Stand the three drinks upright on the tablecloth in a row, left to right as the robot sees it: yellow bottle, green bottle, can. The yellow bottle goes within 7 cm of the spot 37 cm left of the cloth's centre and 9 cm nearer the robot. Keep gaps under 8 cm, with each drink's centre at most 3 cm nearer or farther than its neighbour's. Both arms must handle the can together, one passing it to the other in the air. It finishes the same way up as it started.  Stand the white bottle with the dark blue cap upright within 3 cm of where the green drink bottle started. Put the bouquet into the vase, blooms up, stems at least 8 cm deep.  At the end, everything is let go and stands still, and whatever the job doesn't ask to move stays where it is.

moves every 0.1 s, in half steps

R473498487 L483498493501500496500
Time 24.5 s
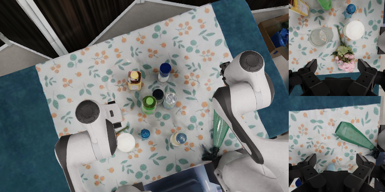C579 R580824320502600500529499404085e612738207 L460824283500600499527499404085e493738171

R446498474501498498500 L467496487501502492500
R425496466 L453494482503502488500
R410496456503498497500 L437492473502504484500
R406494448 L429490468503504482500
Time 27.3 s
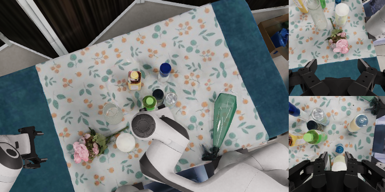C579 R507823281509599509540505408038e602733217 L410818263541591507520498402085e476731188

R407528480500500496500 L503500508500504494500
R423526489 L503502508500504494500
R417530493500500494500 L503502508500502494500
R413534496500498494500 L503502508500502494500
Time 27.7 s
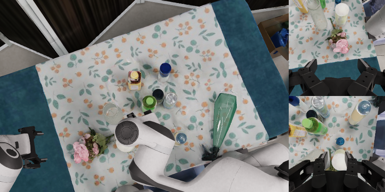C579 R497825278510599510541505409038e597732223 L410818263541591507520498402085e476731188

R403538494 L503502508500502494500
R417536493 L503502508500502494500
R414540494497500497500 L503502508500502494500
R411542497499498497500 L502502505500502496500
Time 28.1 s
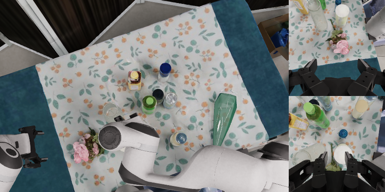C579 R485830276513598512543506410038e587731237 L410818263542590507520498402085e476731188

R403546496500498496500
R417542493
R414546490
R414548490497500497500
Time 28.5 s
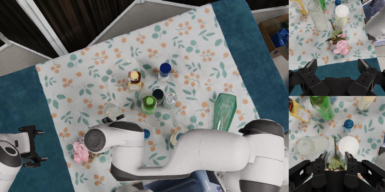C579 R474835276512598514544507411038e578734252 L410818264543590506519498402085e475731190

R408550487498498495500
R423542487498500493500
R425552490498500493500
R424560496501498492500
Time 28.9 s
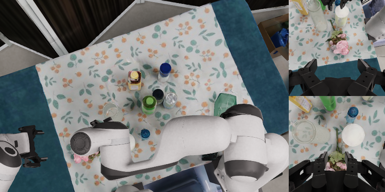C579 R463840274513598514546507411038e569740263 L410818263543590506519498402085e475731190

R420566496503498493500
R435558496501500492500
R457572500503500493500
R477584508504498491500
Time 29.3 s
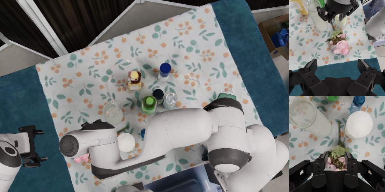C579 R455848273514598514548506412038e560747268 L410818264543590506519498402085e475731190

R492596514506496490500
R516594515507496492500
R531590514506496496500
R544582513505498498500
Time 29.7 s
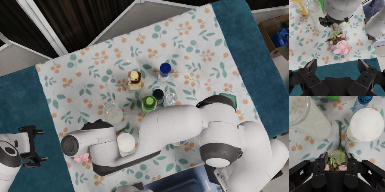C579 R457862275519597516550504414038e555751271 L410818264543590506519498402085e475731190

R541560510507498498500
R535556509506498500500
R527552508506500500500
R522552509
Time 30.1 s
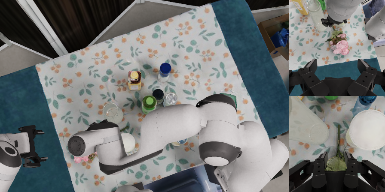C579 R462869276520597517551505414038e555752272 L410818264543590506519498402085e475731190

R517544507
R509542504
R504542501
R502540501
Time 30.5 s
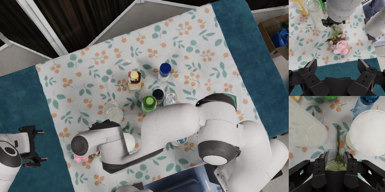C579 R463873276520596517550505414038e555753273 L410818264543590506519498402085e475731190

R500540500
R501540498
R501538498
R501538498
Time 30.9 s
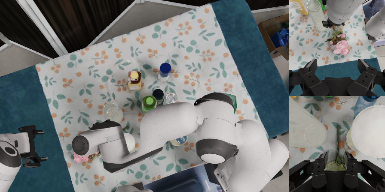C579 R463876276520596517550505414038e554754274 L410818264543590506519498402085e475731190

R501534498
R501528498
R501522498
R500518500
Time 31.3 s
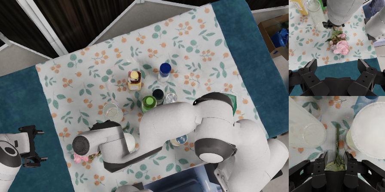C579 R463878276520596517550505414038e553755274 L410818264543590506519498402085e475731190

R500516500
R501514498
R501514498
R500512500
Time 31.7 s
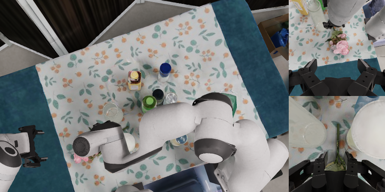C579 R463879276520596518550506414038e553755274 L410818264543590506519498402085e475731190

R502510501
R502508501
R502508501
R500508500
R500508500
R500506500
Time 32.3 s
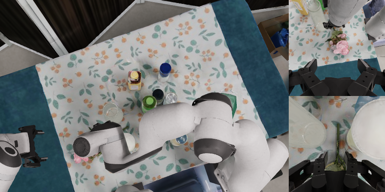C579 R463879276520596518550506414038e552755274 L410818264543590506519498402085e475731190

R500506500
R500504500
hold
hold
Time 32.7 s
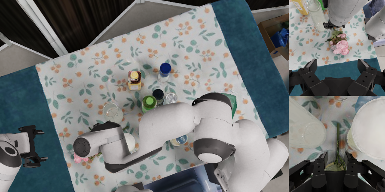C579 R463880276519596519550506414038e552755274 L410818264543590506519498402085e475731190

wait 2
R502520501500498500500
R502536501
R502546501
R501544498
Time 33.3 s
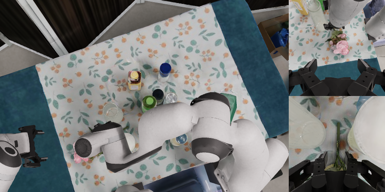C579 R464884277519596519551507414038e551757275 L410818264543590506519498402085e475731190

R500536500
R498526499
R496520500
R495516502
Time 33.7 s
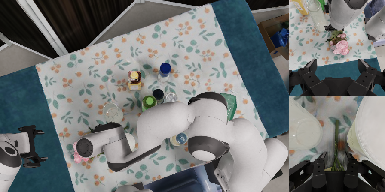C579 R465889276519596519551506414038e549759276 L410818264543590506519498402085e475731190

R493516502
R493516502
R492514503
R492510503
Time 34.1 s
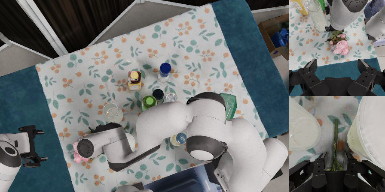C579 R465892276519596519551506414038e548760276 L410818264543590506519498402085e475731190

R492504503
R490500503499500502462
R490498503501500503462
R490498503501500503463
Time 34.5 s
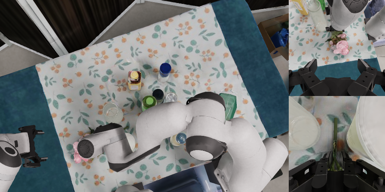C579 R464892276519596519552507415018e548761276 L410818264543590506519498402085e475731190

R493500506500500500477
R495500507500500500487
R495498507500500500489
R495498507500500500490
R495498507500500500490
R495498507
R495498507
R495498507
R495498507
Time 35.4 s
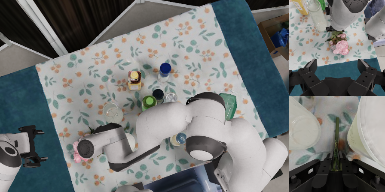C579 R464892276519596519552507415010e548761276 L410818264543590506519498402085e475731190

R496498505
R497500503
R496500499
hold
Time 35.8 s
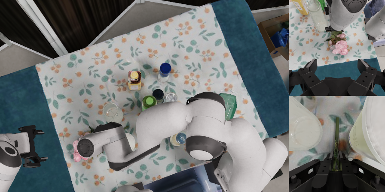C579 R464892277519596520551507414010e548761276 L410818264543590506519498402085e475731190

R497500497
R497500497
R497500497
R497500497
R497500497
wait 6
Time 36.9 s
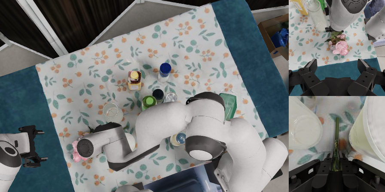C579 R463892277518596519552507415010e548761276 L410818264543590506519498402085e475731190

hold
R503476499 L483492493
R502452501 L468486488
R502428501499502502490 L443474480
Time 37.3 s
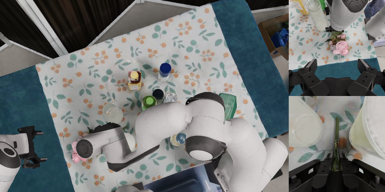C579 R462890276518596520553508415010e548760276 L409818263543590507520498402085e475731190

R506408502 L423464472
R507394503496508509490 L420462473
R509386504495512513490 L424464479
R516408502496512511490 L444474489496504499500
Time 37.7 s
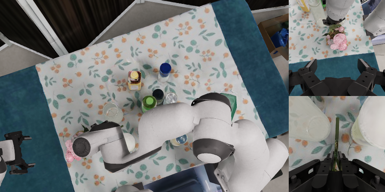C579 R458877277513597519550510414010e553755274 L399813258543590508521499402085e473731193

R520412499493514519490 L467484498496504499500
R519414497490516524490 L480492503
R517420494490516526490 L488494504
R516414498490518531490 L490492503
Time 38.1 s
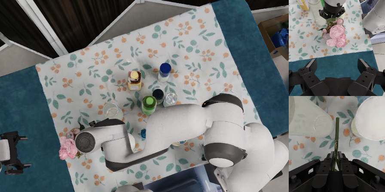C579 R455865277502599514543512411010e560748271 L397813258543590507520498402085e471731196

R513408499491520533490 L493490502
R516422498493518529490 L493490502
R519418501495520530490 L493490502
R517416500493520534490 L493490502
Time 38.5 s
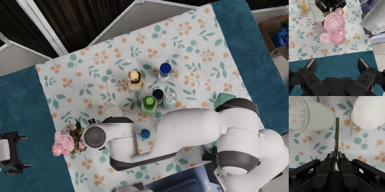C579 R452852276487599510534514407010e568741266 L397813258543590507520498402085e471731196

R518428503493518529490 L493490502
R522422509495520530490 L493490502
R521418513494522532490 L491492501
R523432511495520528490 L493496502
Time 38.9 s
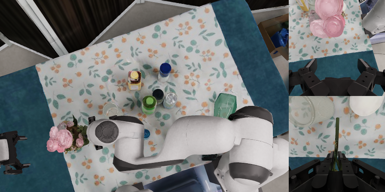C579 R449840276471596506524513404010e575736259 L397812258543590507519498402085e471731197

R527428519498522532490 L494498500
R528424522497524535490
R530440522500522528490
R541436533501524530490
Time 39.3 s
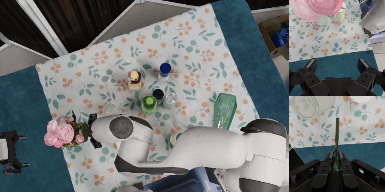C579 R448829277456590504515511402010e581733249 L396812258543590506519498402085e471731198

R547432540498526533490
R546444542500522528490
R558442555502524529490
R563438559500528532490
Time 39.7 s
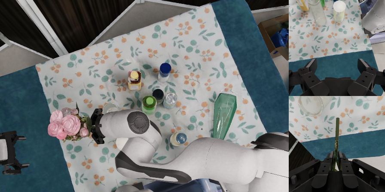C579 R450820281443582504505508400010e586731240 L396811258543590506519498402085e471731198

R560446554499524530490
R561466565499526530490
R555484569498526532490
R549498571497526529490
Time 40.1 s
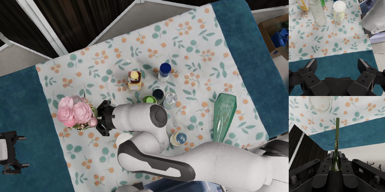C579 R454813287432573506497506400010e590730237 L396812258543590506519498402085e471731198

R543514564498522523490
R534520556497520518490
R526522549499518514490
R519518544497516512490
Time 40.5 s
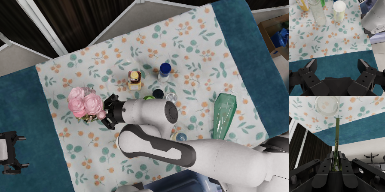C579 R458815294425565509490503401010e591730239 L396812258543590506519498402085e471731198

R514512542498516510490
R512510541498514510490
R512508541499514508490
R512510539499514508490
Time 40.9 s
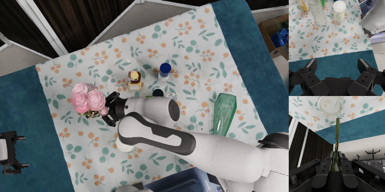C579 R458817297422561511488501401010e589730241 L396812258543590506519498402085e471731198

R514510536497514507490
R514506529499514504490
R514504525499512502490
R515502521499512502490
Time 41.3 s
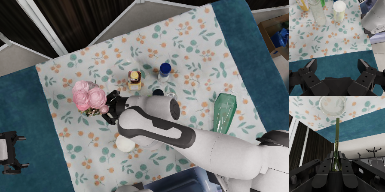C579 R458818299421560511486501401010e588731243 L396812258543590506519498402085e471731198

R515502521499510502491
R517502522500510500491
R517502522500510500491
R517502522500510500491
R517502522500510500491
R517502522500510500491
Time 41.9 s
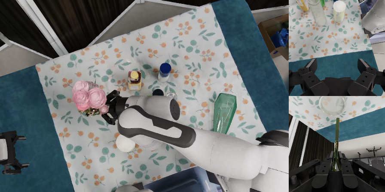C579 R458818299420559511486501401010e588731243 L396812258543590506519498402085e471731198

R518504520500510500491
R517504517500510500491
R511502511500506500491
R509502506
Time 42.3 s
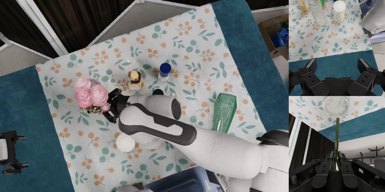C579 R459818301421559514484501401010e588731243 L396812258543590506519498402085e471731198

R507502503
R507502503
R507502503
R507502503
R507502503
R506500502
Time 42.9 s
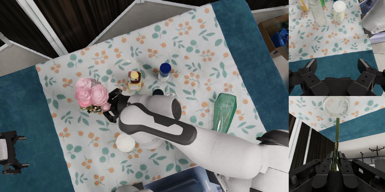C579 R459818301421559514483500402010e588731243 L396812258543590506519498402085e471731198

R506500502
hold
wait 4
R508518497
R512536496499502497491
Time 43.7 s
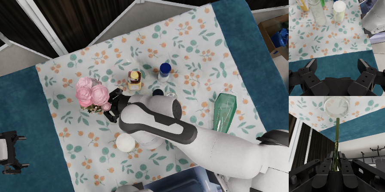C579 R460819301421559515482500402009e588731243 L396811258543590506519498402085e471731198

R516552498500500496491
R516564498498500493491
R516568498498498493491
R515568500498500493491
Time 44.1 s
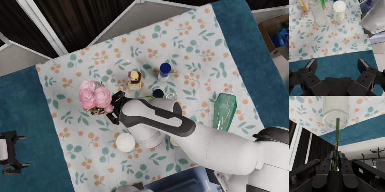C579 R462827300422561515481500402009e585731245 L396811258543590506519498402085e471731198

R514566501498500493491
R514564503
R510562506
R510562508500500496491
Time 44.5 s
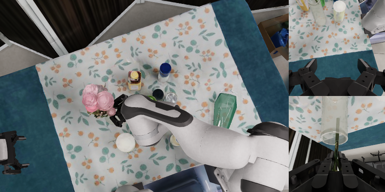C579 R465837299424564515481501402009e582732249 L396811258543590506519498402085e471731198

R504542512
R497522512
R493506512
R494498510
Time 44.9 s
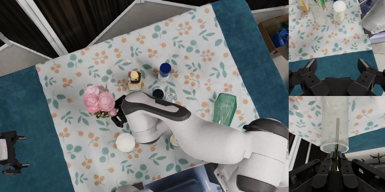C579 R465842299425565514482501402010e580733251 L396811258543590506519498402085e471731198

R494496510501500503540
R494496510501500503540
R496496511499500502540
R496496511499500502540
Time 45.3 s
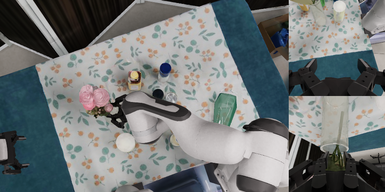C579 R465842299425565514482501402038e580733251 L396811258543590506519498402085e471731198

R496496511499500504528
R494496510499500504517
R496496511499500504505
R496496511
